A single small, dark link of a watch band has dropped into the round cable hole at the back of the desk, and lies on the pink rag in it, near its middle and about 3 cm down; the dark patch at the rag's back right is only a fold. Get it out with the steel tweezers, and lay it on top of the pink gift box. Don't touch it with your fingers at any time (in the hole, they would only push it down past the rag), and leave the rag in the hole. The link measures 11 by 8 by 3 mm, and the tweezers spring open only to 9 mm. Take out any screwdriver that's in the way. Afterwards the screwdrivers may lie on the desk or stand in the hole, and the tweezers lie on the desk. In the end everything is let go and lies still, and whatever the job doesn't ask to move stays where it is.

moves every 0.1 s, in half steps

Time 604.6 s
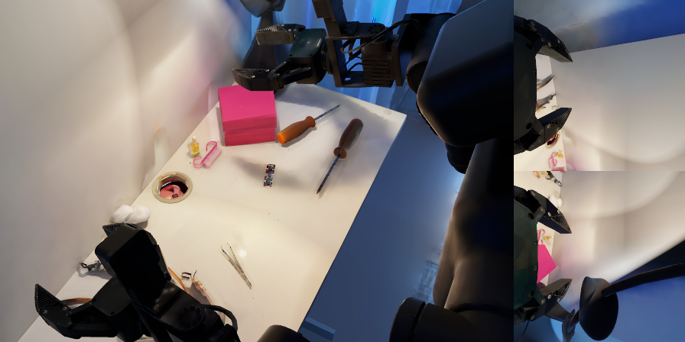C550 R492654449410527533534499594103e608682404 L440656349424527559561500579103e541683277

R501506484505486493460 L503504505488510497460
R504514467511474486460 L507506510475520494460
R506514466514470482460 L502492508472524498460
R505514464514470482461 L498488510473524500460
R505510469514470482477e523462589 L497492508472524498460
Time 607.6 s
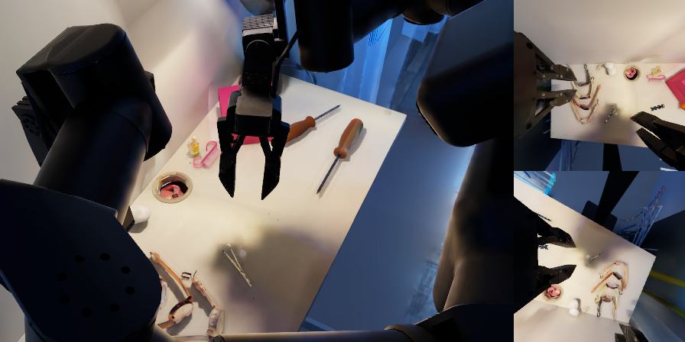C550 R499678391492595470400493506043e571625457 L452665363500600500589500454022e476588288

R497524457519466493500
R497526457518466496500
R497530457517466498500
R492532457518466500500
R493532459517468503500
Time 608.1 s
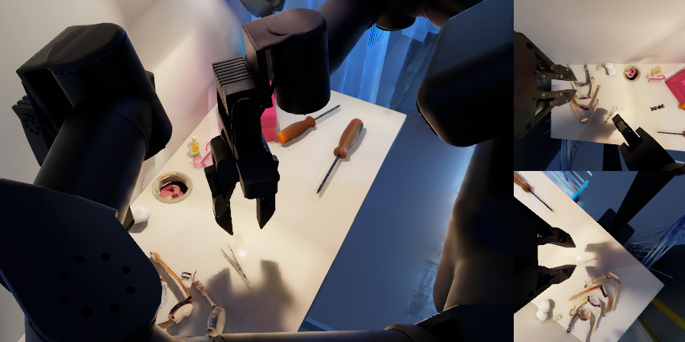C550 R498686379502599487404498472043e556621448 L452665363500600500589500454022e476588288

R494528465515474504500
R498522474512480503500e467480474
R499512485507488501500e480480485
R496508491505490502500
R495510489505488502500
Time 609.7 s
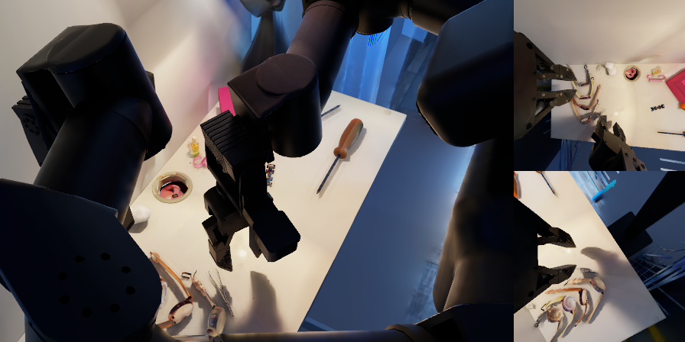C550 R497694370500600500413500450043e545617439 L452665363500600500589500454022e476588288

R489500477497502504472
R482500458495504507472
R486500462496502506479
R490502471497502504492
R487502473495502504500
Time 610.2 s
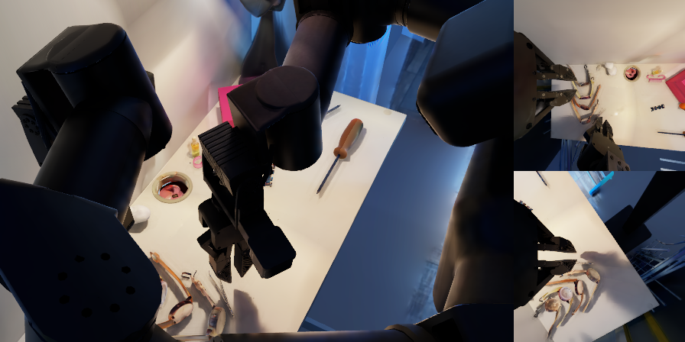C550 R493694363495600498413495452016e542618435 L452665363500600500589500454022e476588288

R489504472495502504500
R491504478497502504500
R495502485
R496506491
R497512495499502503500
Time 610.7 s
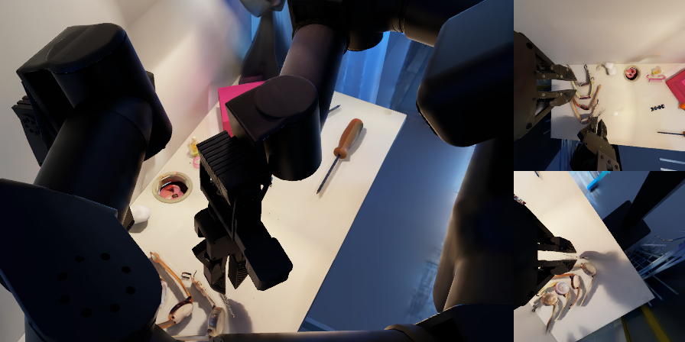C550 R491694359492600496412492453016e540620432 L452665363500600500589500454022e476588288

R498516496
R503518496
R501512497
R501508497
Re502512499
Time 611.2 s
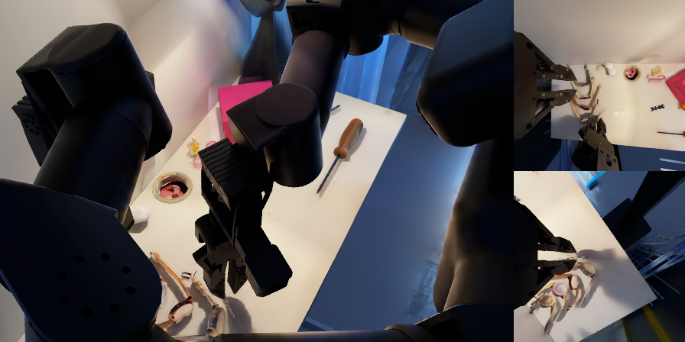C550 R491697359492600496412491453016e540621432 L452665363500600500589500454022e476588288

hold
hold
hold
hold
hold
R498506501
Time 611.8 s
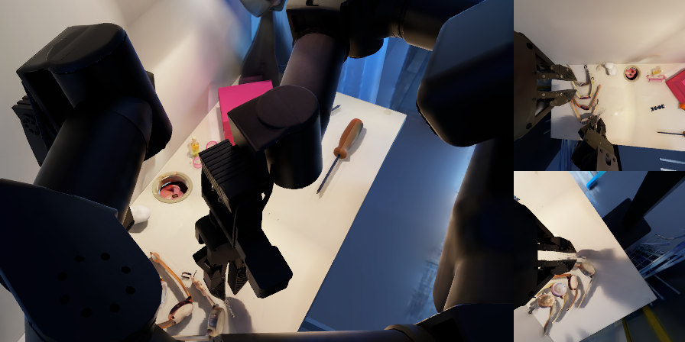C550 R491697358492600496412491453016e540622431 L452665363500600500589500454022e476588288

R498512501
R500512500
R502514499
R501516497
R502514499
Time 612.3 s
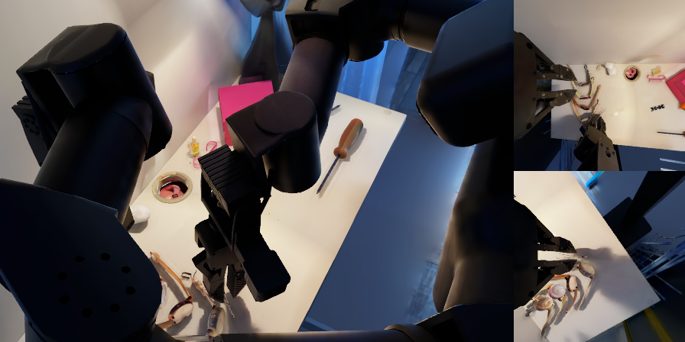C550 R491700359492600496412491454016e540624431 L452665363500600500589500454022e476588288

R502510499
R500508500
R500506500
R501506497
R501506497
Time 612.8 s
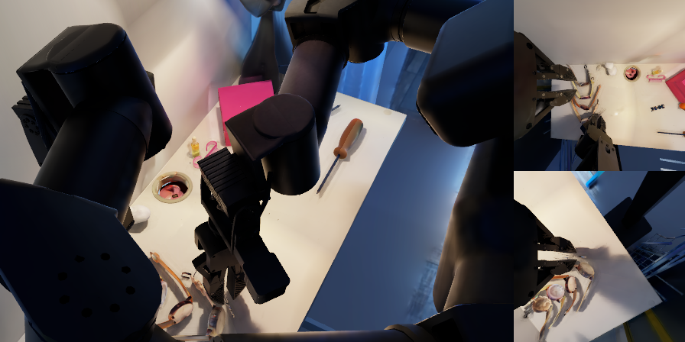C550 R490701358492600496412491454016e540624431 L452665363500600500589500454022e476588288

R502506499
R500504500
R500504500e504514498
R502506499e504516498
R503506496
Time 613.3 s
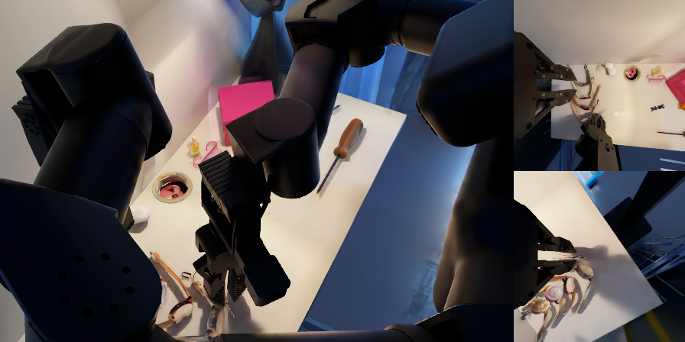C550 R491703358492600496412491453016e541626431 L452665363500600500589500454022e476588288

R500502500
R498502501
R500504500
R500500500
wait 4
R500498500
R500498500500500500484
R500498500500500500484
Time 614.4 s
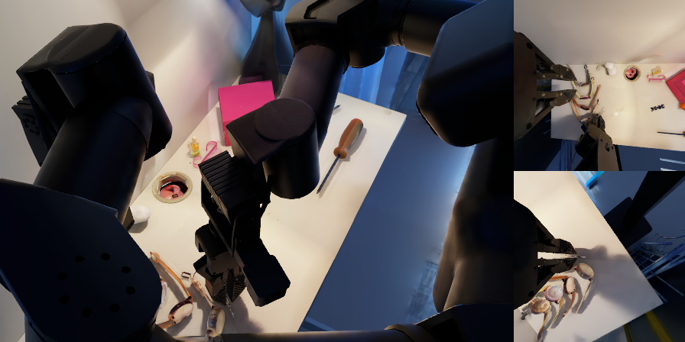C550 R491702358492600496412491453006e541626431 L452665363500600500589500454022e476588288

R500500500500500500491
hold
hold
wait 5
R503470501496502502498
R504440503495506503498
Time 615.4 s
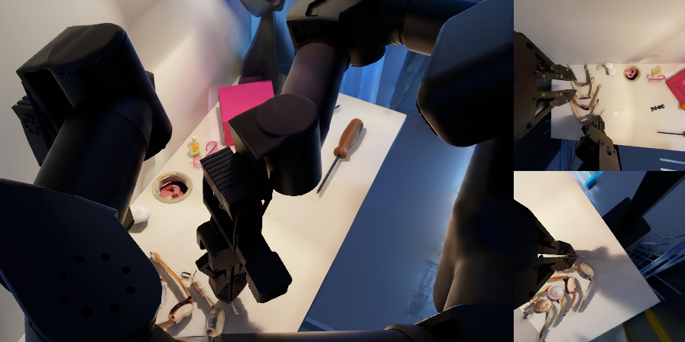C550 R491699358492600495411491455003e542626432 L452665363500600500589500454022e476588288

R499444503495504503498
R497450512489510505498
R500446527481518507498
R495458540476524510498
R496478546474526510498
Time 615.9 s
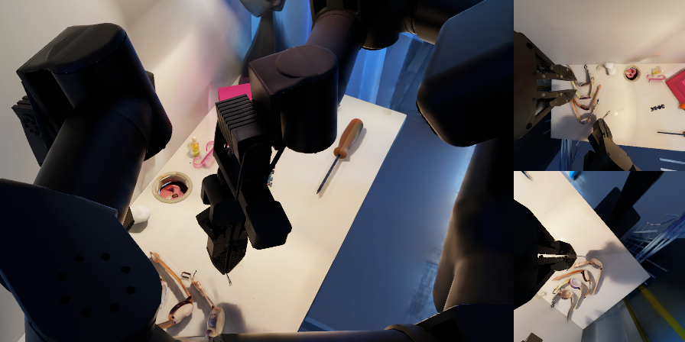C550 R490687363485598484408480467003e548625441 L452665363500600500589500454022e476588288

R499490547471526510498
R499490547471526510498
R497492548472526507498
R497492548472524507498
R497490548471526510498
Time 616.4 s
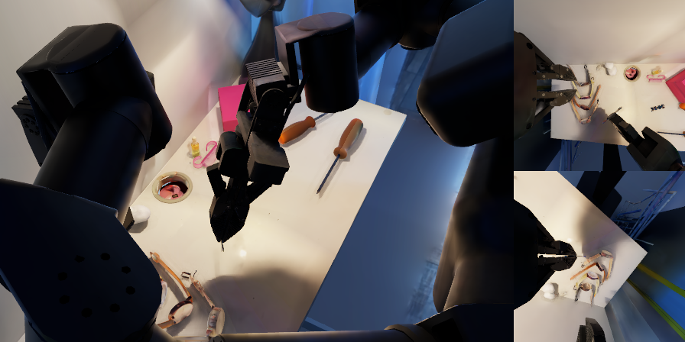C550 R489684376469588464406466498003e571635453 L452665363500600500589500454022e476588288

R498490550471528510498
R497492548473526509498
R495494549473526509498
R492494548473526509498
R491496546473526509498
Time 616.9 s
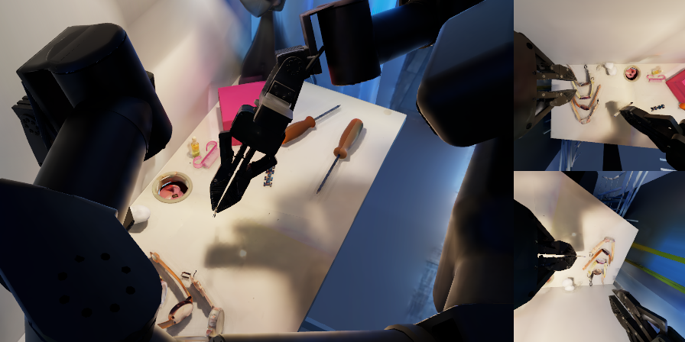C550 R486681388452574452412461529003e591640458 L452665363500600500589500454022e477588289

R488498544473526509498
R485502543473526509498
R482504540473526509498 L509500527499516503500
R481506538472526507498 L516500552496532506500
R478506537474526506498 L523502565495538509500
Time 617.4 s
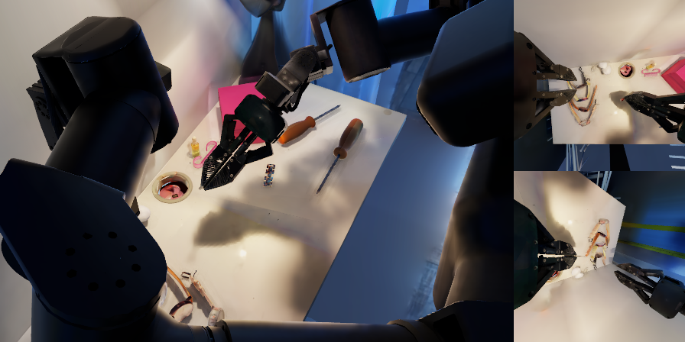C550 R481680397434556449426465557003e604644456 L454665370496600499581503441022e477587293

R475506535475526508498 L523502565495538509500
R473508531473526509498e526536476 L524502564495538509500
R473510527470526508498e522542472 L523502565495536509500
R469510524470526508498 L524502564495538509500
R468512525473526509498 L524502564495538509500
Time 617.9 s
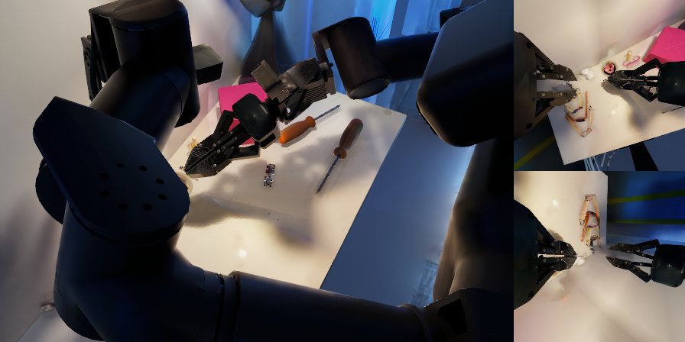C550 R473680405419538456445475580003e609652451 L459665386488599499556506417022e479586305

R467510523471526510498 L524504564495538509500
R467512523471524510498 L523504565495538509500
R467512523473524509498 L521516566496534506500e509524551
R468510522474524506498 L517524567496530506500e508534554
R479506512482516504498 L519524548496520502500
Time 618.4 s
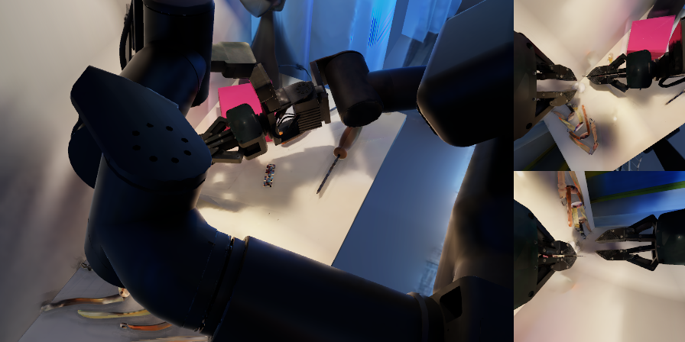C550 R465682411408522467464492593003e609661443 L463667402480598501529507405022e481589317

R483516511485512505498 L513530536498510501500
R483524515485514505498 L503534534
R486532513487514504498 L501540530
R492520506490508503498 L502528519e502532519
R498520501 L503522514e500532513
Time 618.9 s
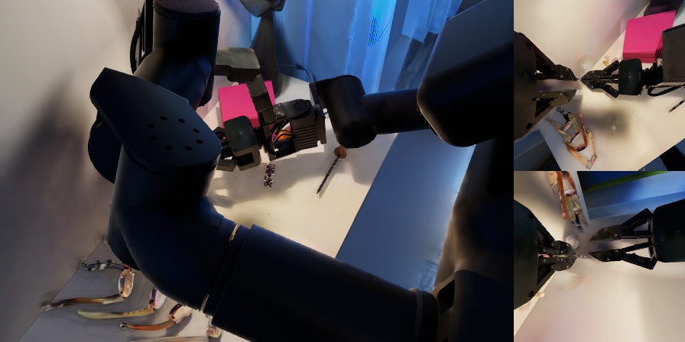C550 R461687413405516474474500596003e609667437 L463674409479598501526507404022e483595324

R502518499 L506522517
R504520498 L505522515
R504518498 L504518513
R502514499 L503514512
R501514497 L503514510
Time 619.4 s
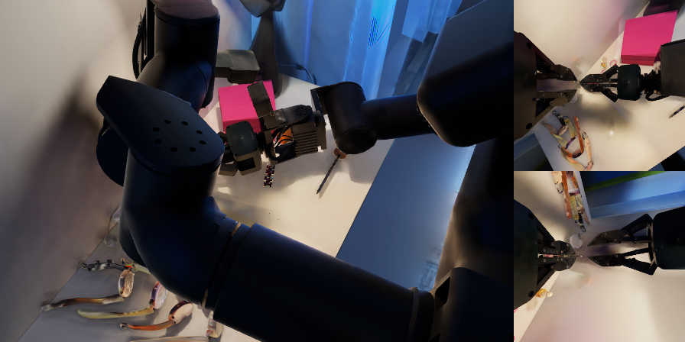C550 R462691414405516474474500597003e609668436 L463677411480598501526507404022e484598326

R501514497 L501516511e501528506
R501514497 L501516511e501530506
R501508497 L510514506
R501504497 L508506503
L505502502
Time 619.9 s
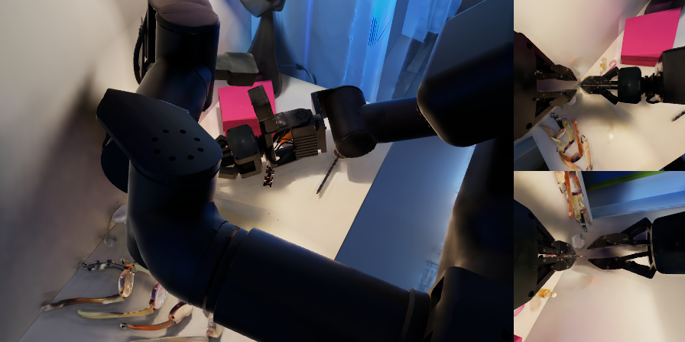C550 R462693414405516474474500597002e609668435 L463680413479598501526507404022e484602328

L505502502
L504502503
hold
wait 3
L496518500
L492532502
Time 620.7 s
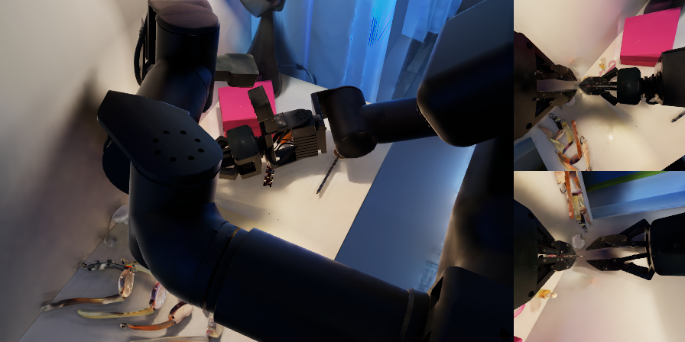C550 R462693414405516474474501596002e609668435 L463680413480598501526507404022e484603328

L496530500
L497522499
L496520500
L495514498500502500478e498520496
L499508498500502500478e498516496
